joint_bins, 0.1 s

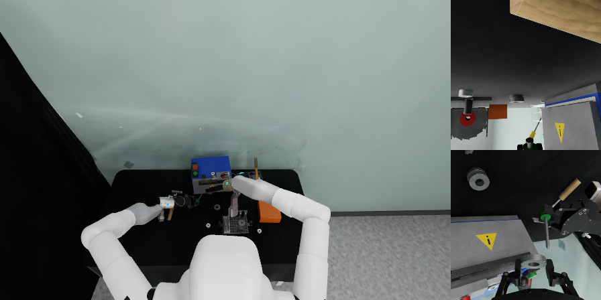R joints 94 19 -107 -71 -50 -34 9, 547 84 195, 29 61 -74, -53 74 41, 35. L joints -81 48 121 -66 101 21 40, 527 166 100, 32 -83 -45, 93 36 0, 19. Camera -103 12 1194, 69 0 -73, 3 -100 2

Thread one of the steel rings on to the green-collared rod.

126 125 128 131 128 129 128 0 128 128 128 128 128 128 128 0
